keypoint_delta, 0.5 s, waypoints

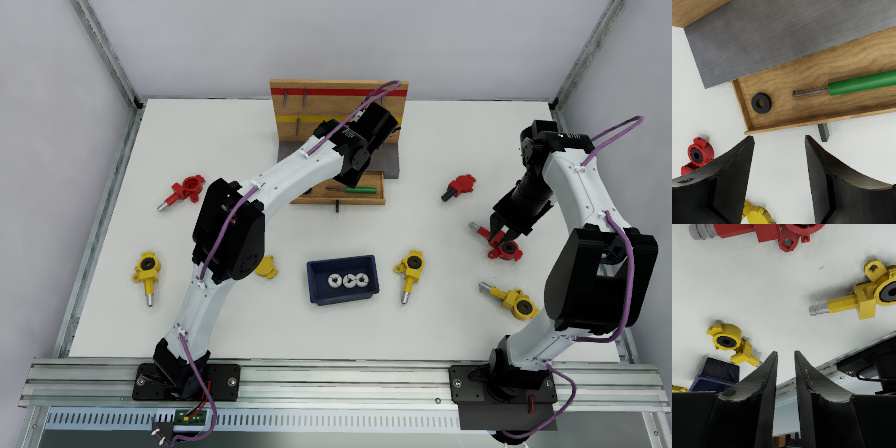R 325 813 433, -1 100 -1, 66 0 -75, 14. L -7 820 601, -13 78 62, 89 37 -28, 44. Camera 938, 0 87 50, 100 0 0

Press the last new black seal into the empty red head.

R500500500502500496497500503 L481530512457469542444501455
